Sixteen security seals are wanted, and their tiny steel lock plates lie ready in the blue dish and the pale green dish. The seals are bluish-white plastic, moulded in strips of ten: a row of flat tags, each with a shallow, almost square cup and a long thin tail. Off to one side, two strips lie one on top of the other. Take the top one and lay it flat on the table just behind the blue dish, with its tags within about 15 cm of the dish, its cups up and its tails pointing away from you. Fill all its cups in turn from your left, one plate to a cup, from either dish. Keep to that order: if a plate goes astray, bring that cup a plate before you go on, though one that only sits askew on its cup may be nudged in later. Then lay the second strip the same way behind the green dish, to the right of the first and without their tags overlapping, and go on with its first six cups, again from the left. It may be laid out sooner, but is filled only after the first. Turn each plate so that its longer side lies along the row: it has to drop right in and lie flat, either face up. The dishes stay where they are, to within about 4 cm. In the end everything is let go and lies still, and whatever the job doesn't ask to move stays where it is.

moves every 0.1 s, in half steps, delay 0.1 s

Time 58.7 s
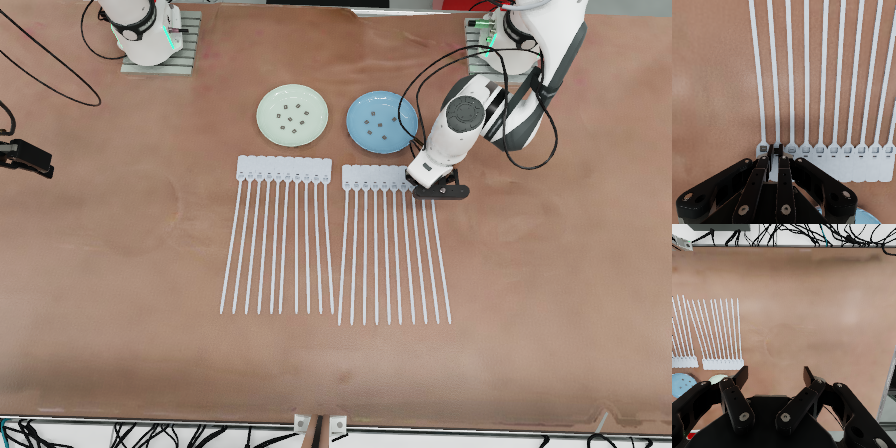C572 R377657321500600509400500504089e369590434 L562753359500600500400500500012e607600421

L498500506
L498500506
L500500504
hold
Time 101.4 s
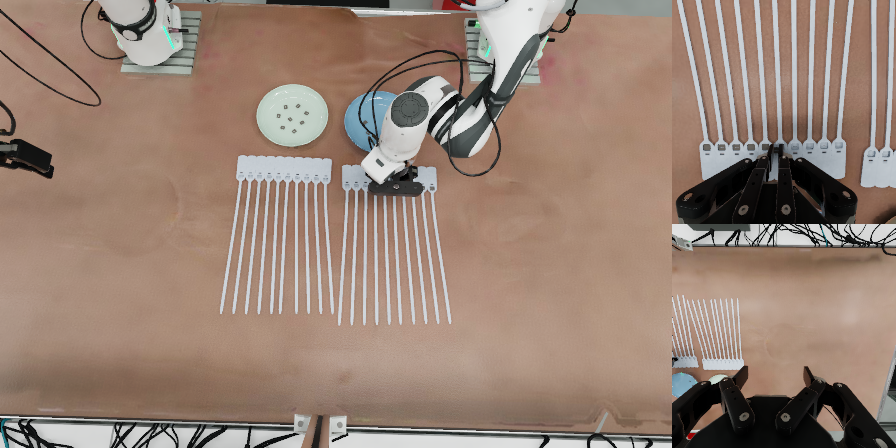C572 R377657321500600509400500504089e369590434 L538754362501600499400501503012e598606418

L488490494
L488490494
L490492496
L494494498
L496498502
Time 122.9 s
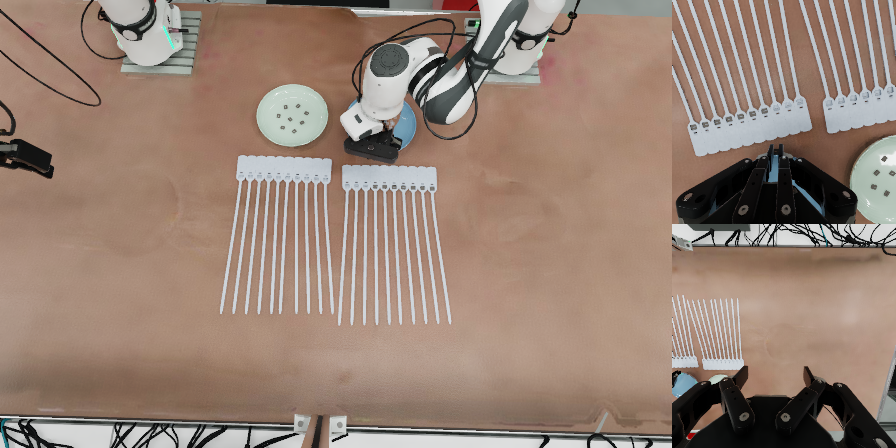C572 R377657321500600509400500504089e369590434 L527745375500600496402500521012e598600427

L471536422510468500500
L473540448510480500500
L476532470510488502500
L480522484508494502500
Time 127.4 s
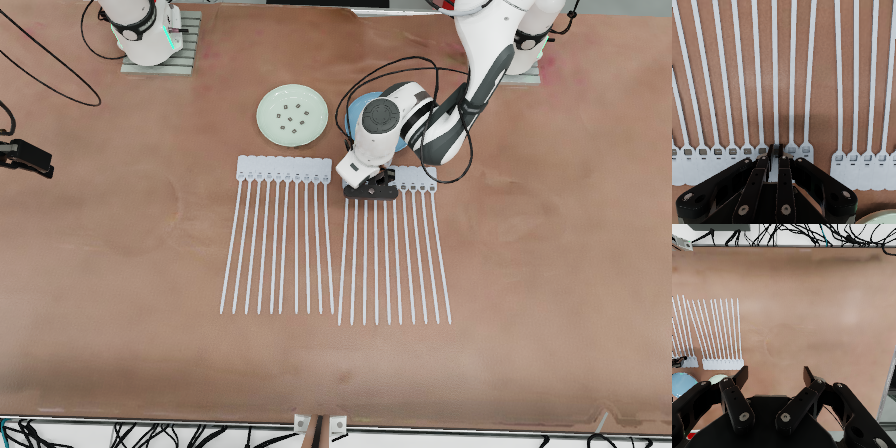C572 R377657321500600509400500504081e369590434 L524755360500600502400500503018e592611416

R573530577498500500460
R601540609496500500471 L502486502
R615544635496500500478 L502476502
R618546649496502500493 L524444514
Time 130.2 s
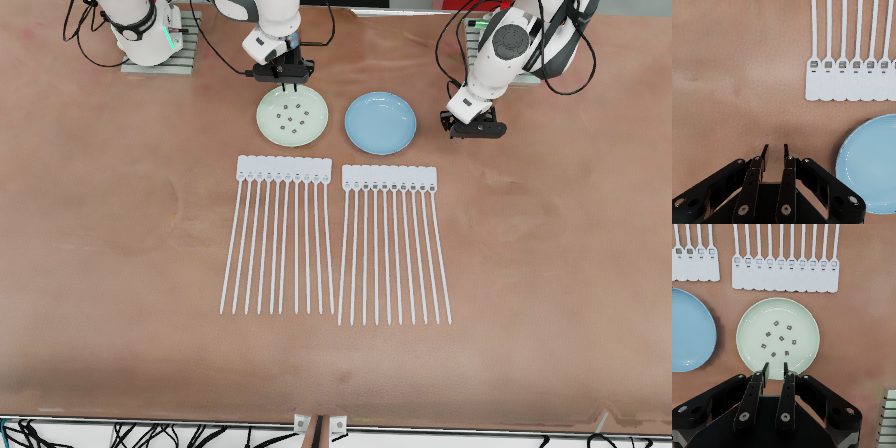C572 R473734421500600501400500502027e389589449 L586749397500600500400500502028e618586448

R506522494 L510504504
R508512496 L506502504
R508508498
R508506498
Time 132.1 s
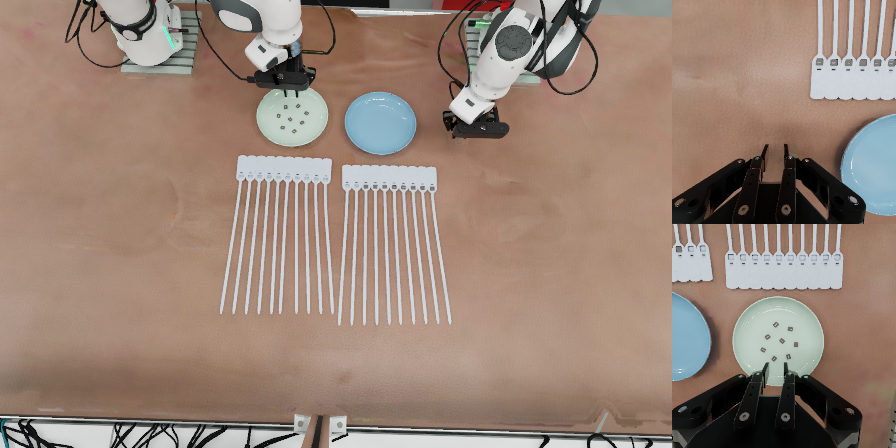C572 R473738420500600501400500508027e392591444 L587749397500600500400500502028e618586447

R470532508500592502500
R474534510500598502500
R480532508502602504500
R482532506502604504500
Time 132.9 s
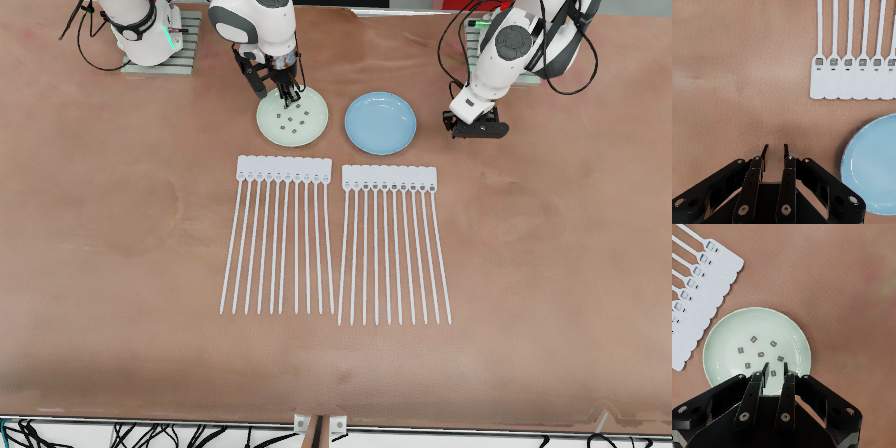C572 R469747420498600502454498589027e396593442 L587749397500600500400500502028e618586447

R492532506502554500500
R494526506502530500500
R494518504502514500500
R494512502502506500500
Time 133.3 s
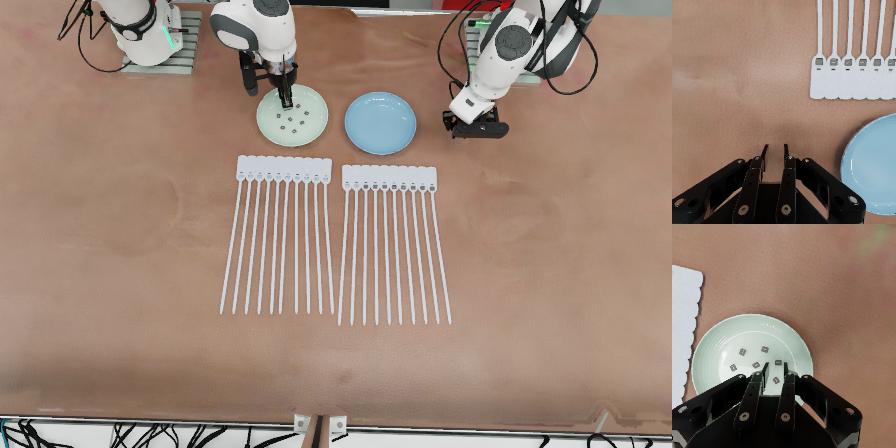C572 R468752421498600503480497598027e399595440 L587749397500600500400500502028e618586447

R496508500e510500514
R498504500e510500518
R500502504
R502502508
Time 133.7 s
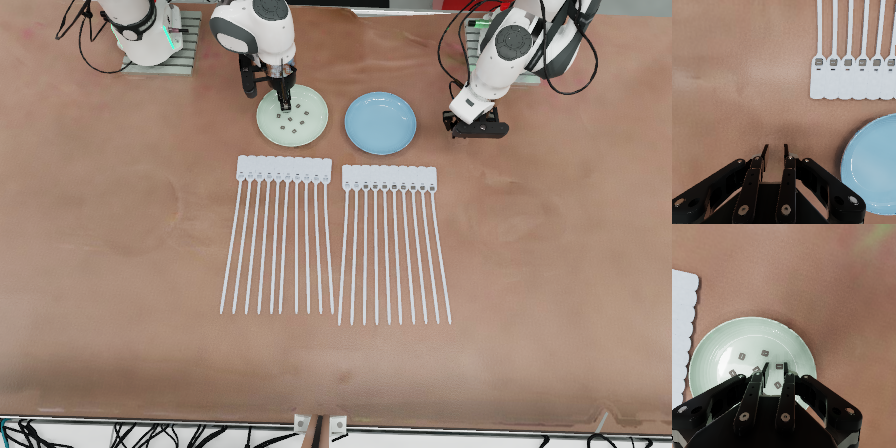C572 R468754420498600502482497598027e401596440 L587749397500600500400500502028e618586447

R500500506
R498502502
hold
R498504504
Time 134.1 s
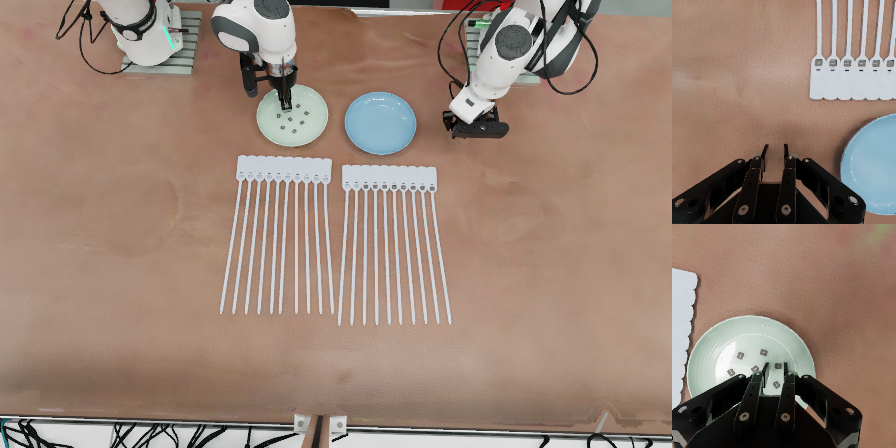C572 R468754420498600502482498598027e401596441 L587749397500600500400500502028e618586447

R500504506e508500514
R500504506e510500516
R500504506
R500502506
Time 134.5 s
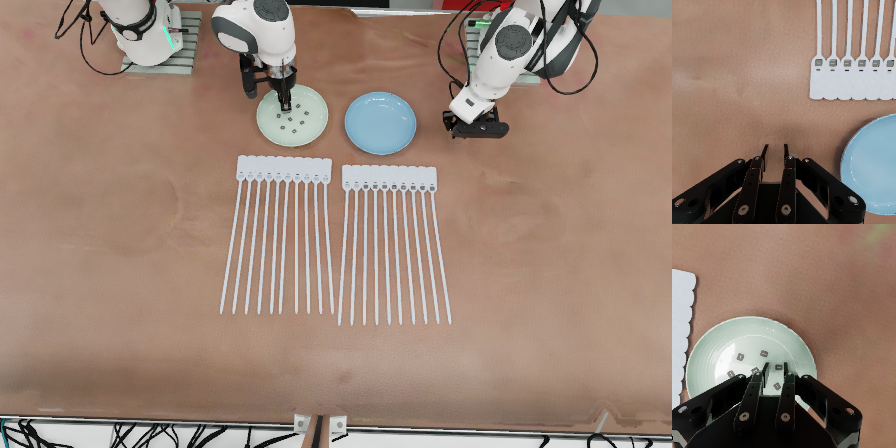C572 R468755420498600502482498598027e402596442 L587749397500600500400500502028e618586447

R500502506
R498504502
R498502502
R498502504
R498502504
R498502504
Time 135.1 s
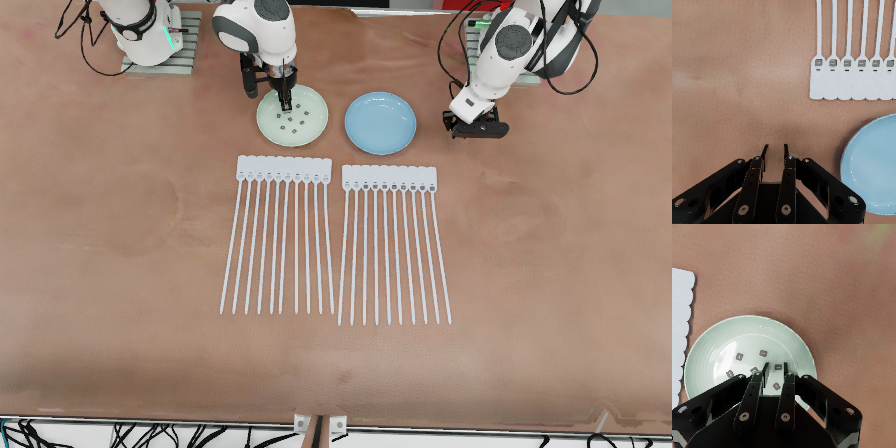C572 R468755421498600502482498598027e403596443 L587749397500600500400500502028e618586447

R498502504
R498502504
R498502504
R498502504
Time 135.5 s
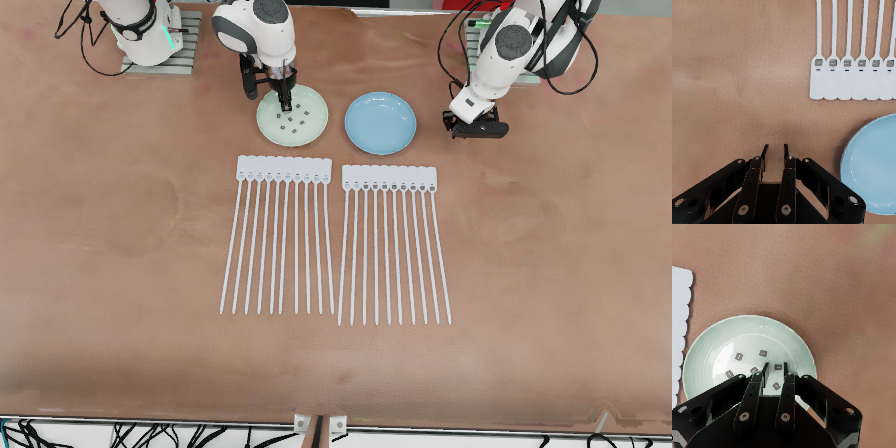C572 R468755421498600503482496598027e403596443 L587749397500600500400500502028e618586447

R498502504
R498502504
R498502504
R496502502
R496502502
R496502502
R496502502500500500484
R496502502500500500484
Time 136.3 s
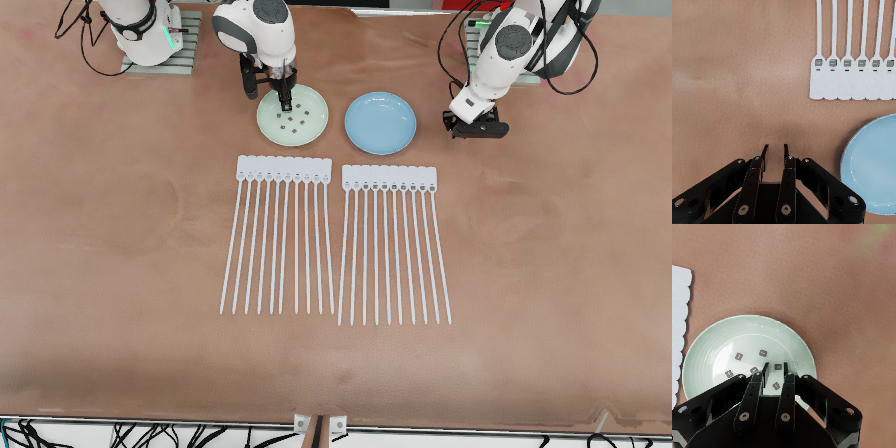C572 R468755421499600503481496598027e403596443 L587749397500600500400500502028e618586447

R496502502500500500485
R494502502
R494500502
R494500502
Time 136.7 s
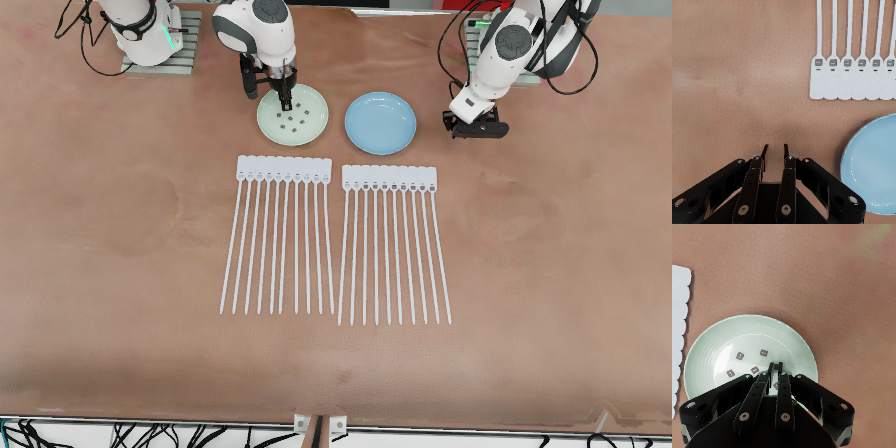C572 R468755421499600503481497598011e403596443 L587749397500600500400500502028e618586447

R494488502
R494474502e484484524
R512450480500490502500e476482524
R532426456498480502500
R563426419498460500500
R587434387498442498500
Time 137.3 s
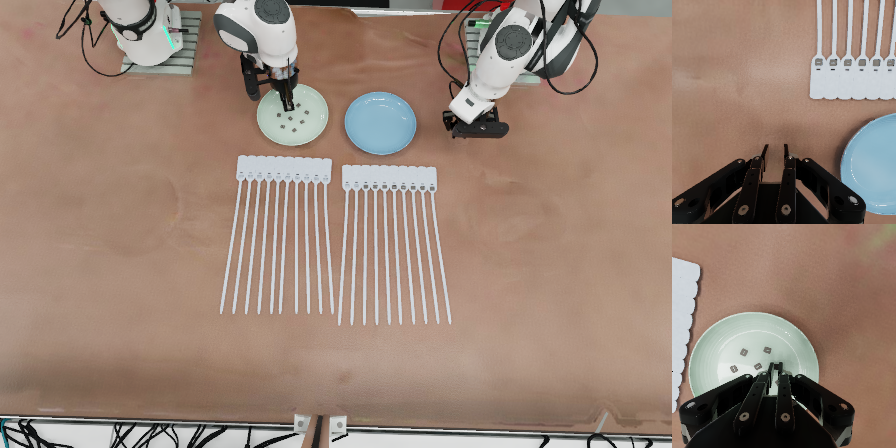C572 R470753419499600504475496597012e404596443 L587749397500600500400500502028e618586447

R597452371498428498500
R599474365500420500500
R601494367500414502500
R605504369498412502500
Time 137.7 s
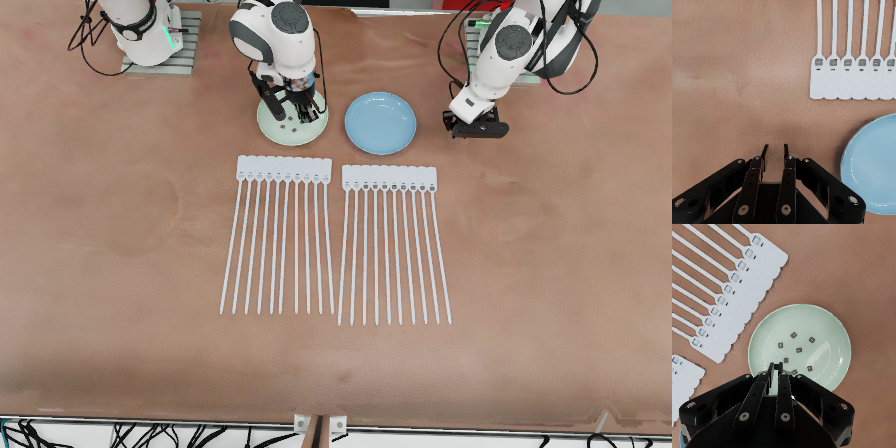C572 R483745403500600503442498581012e405598439 L587749397500600500400500502028e618586447

R607506369498410502500
R607502367498410500500
R609496363498414500500
R611492357496416500500
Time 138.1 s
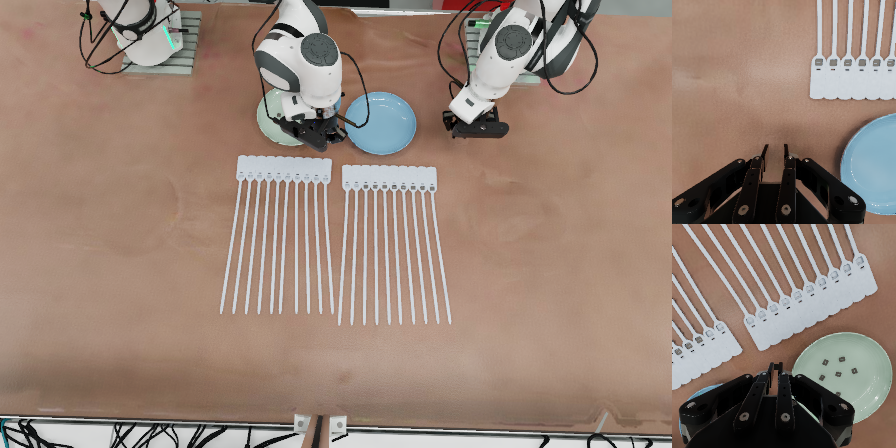C572 R497747387501600503411499545012e412609429 L587749397500600500400500502028e618586447

R601494365496432500500
R591498373496446502500
R571504395496464502500
R555508413496478502500
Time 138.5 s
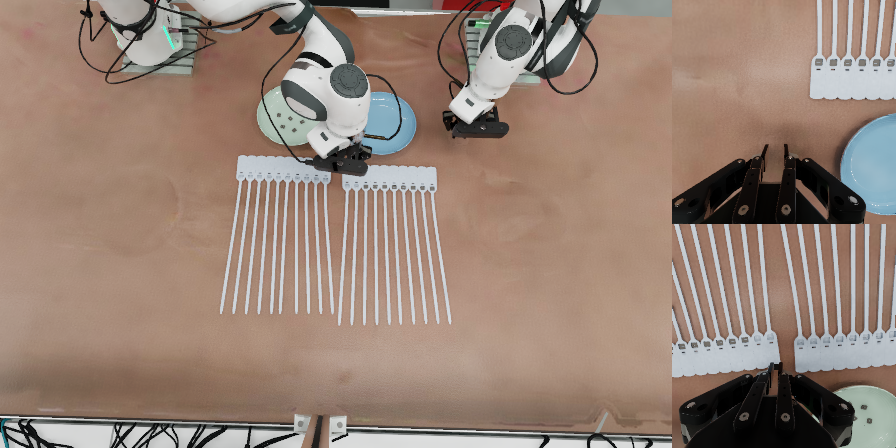C572 R511748372501600503401501511012e418622420 L587749397500600500400500502028e618586447

R537508432496488502500
R521504444496494504500
R512496454496498504500
R506490462496500504500
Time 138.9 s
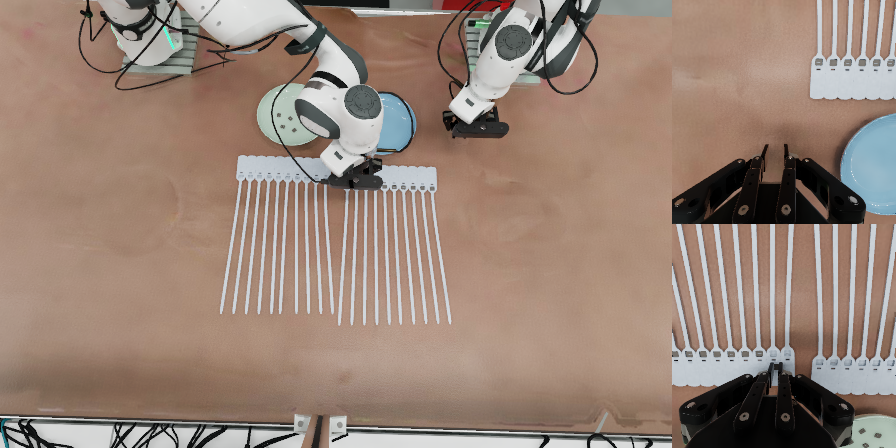C572 R517753366501600504400501504012e422632416 L587749397500600500400500502028e618586447

R502482466494500504500
R500476468494500504500
R498474470494500504500
R498472470494500504500
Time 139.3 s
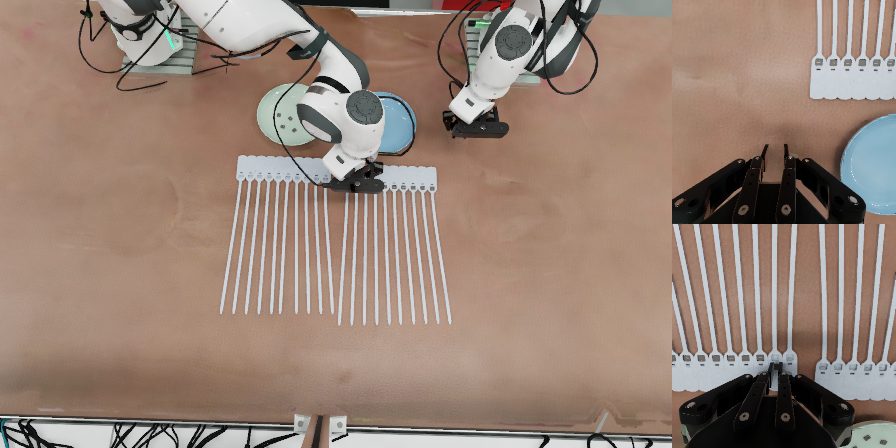C572 R517755365502600504400501504012e423634416 L587749397500600500400500502028e618586447

R498474470494500504500
R498474470494500504500
R498476474
R498484482
R498494490
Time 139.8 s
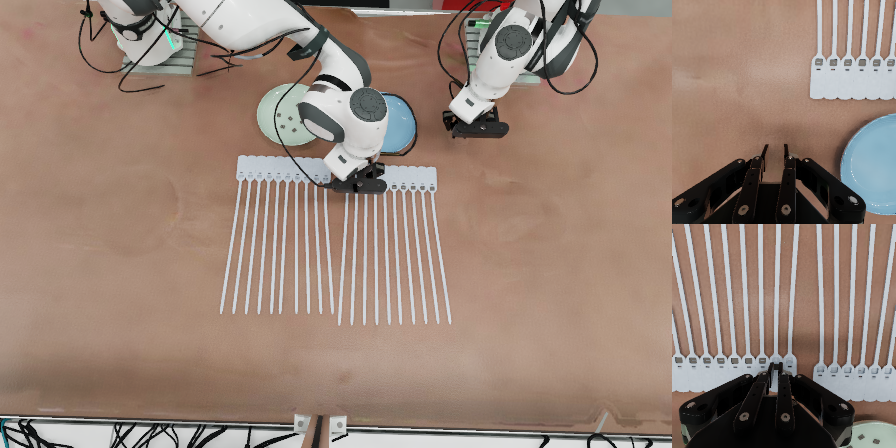C572 R517752362500600502400500503012e423634415 L587749397500600500400500502028e618586447

hold
R500506502
R500506504
R502502504
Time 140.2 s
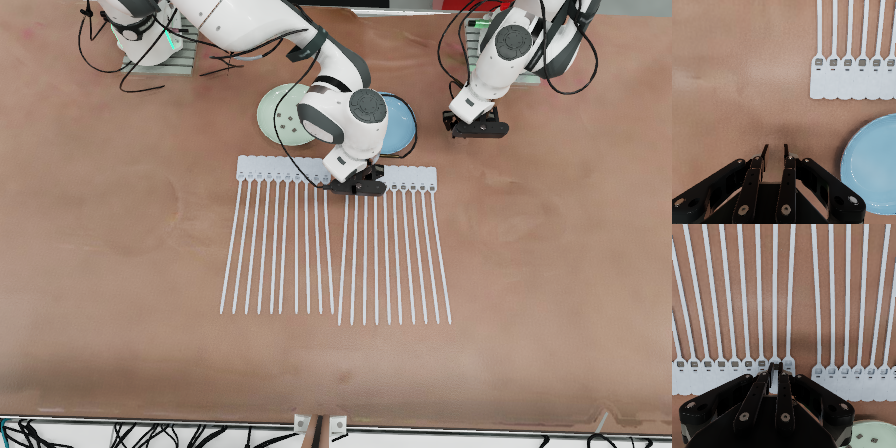C572 R517751361500600502400500504012e422634415 L587749397500600500400500502028e618586447

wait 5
R502506500e502502500
R504518500e504512498
R506526500500498498500e506516498
R508524500e506514498
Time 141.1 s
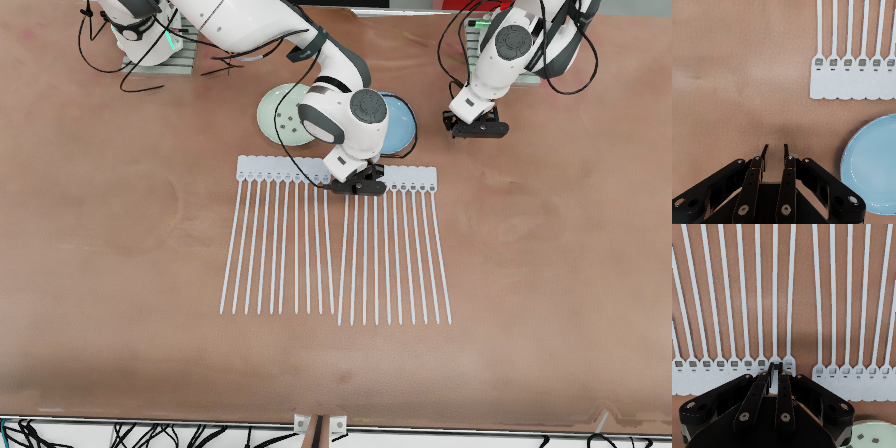C572 R517752362499600502400499504012e422635415 L587749397500600500400500502028e618586447

R508518498
R508510498
R508504496
R508502496
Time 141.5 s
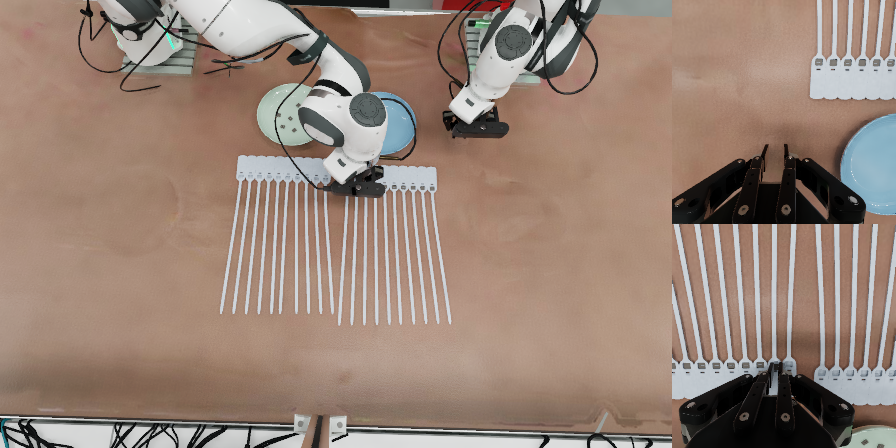C572 R517755362500600502400500504012e423636414 L587749397500600500400500502028e618586447

R506502498
R506504498
R502504500
hold
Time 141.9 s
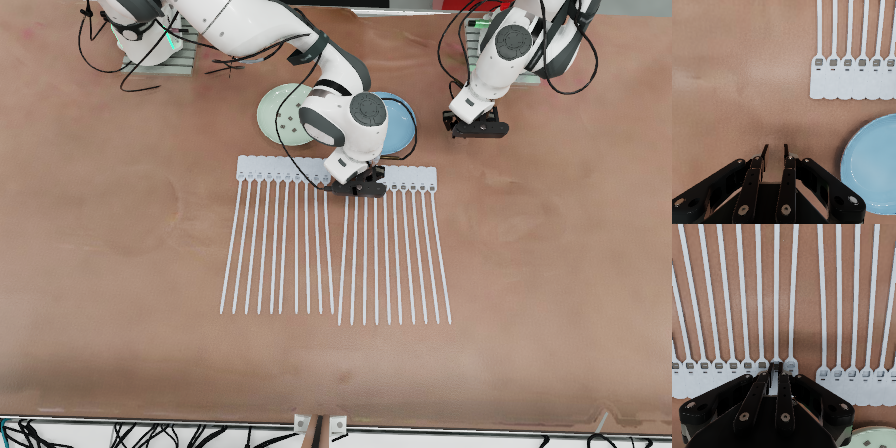C572 R518754362500600502400500504012e423636414 L587749397500600500400500502028e618586447

hold
hold
hold
hold
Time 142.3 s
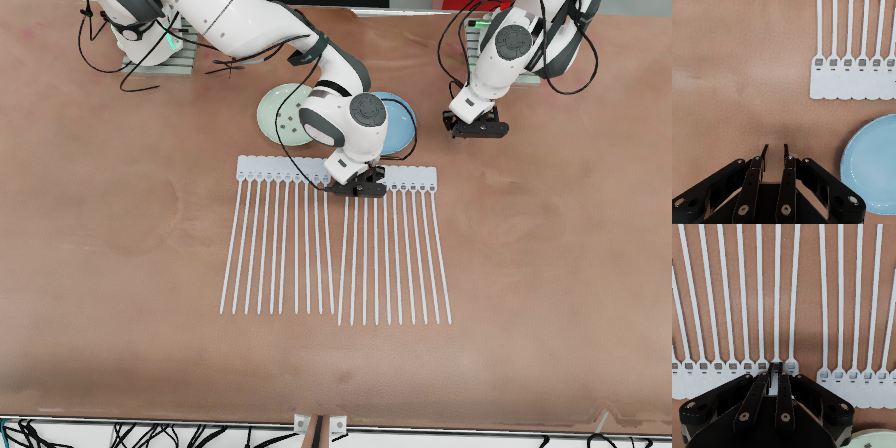C572 R518755361501600501400500503012e423637414 L587749397500600500400500502028e618586447

hold
hold
R500498502500502500516
R500498502500502500516
R500498502500502500516
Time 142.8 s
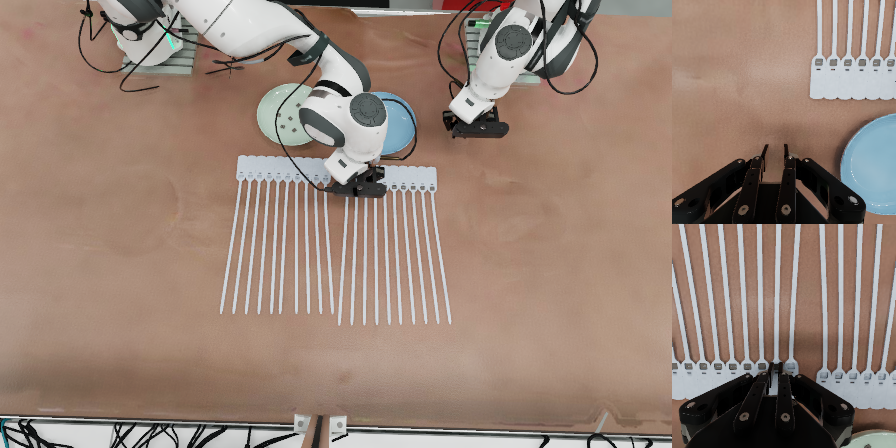C572 R518755361500600501400500503018e423637414 L587749397500600500400500502028e618586447

hold
R498484504502500500500
R496472504
R470450528502482500500
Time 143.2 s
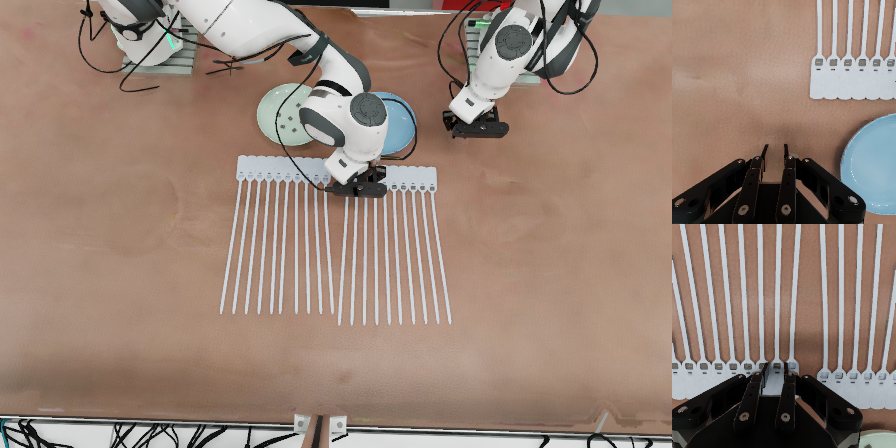C572 R518755361501600501400501503028e423636415 L587749397500600500400500502028e618586447

R443432555502464502500
R407438589502442502500
R377452613502428502500
R357468623502416504500
